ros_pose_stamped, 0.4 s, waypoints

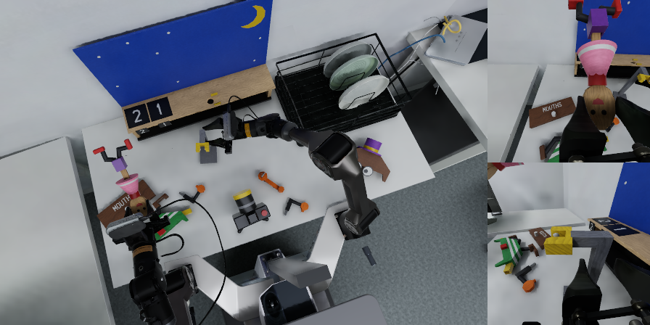R 410 76 136, 25 94 -25, 97 -25 2, 44. L 214 307 265, 89 4 -46, 5 -100 -1, 48. Camera 23 72 1080, 26 -8 -96, -32 -95 0
right_pose: {position: {x: 0.4100, y: 0.0762, z: 0.1362}, orientation: {x: -0.621, y: -0.490, z: -0.490, w: 0.368}}
right_gripper: {position: 0.0437}
left_pose: {position: {x: 0.2144, y: 0.3070, z: 0.2654}, orientation: {x: -0.853, y: -0.017, z: -0.521, w: 0.016}}
left_gripper: {position: 0.0478}

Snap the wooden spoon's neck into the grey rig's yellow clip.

right_pose: {position: {x: 0.4110, y: 0.0857, z: 0.1313}, orientation: {x: -0.625, y: -0.488, z: -0.485, w: 0.369}}
left_pose: {position: {x: 0.2145, y: 0.3070, z: 0.2657}, orientation: {x: -0.853, y: -0.017, z: -0.522, w: 0.017}}
left_gripper: {position: 0.0034}
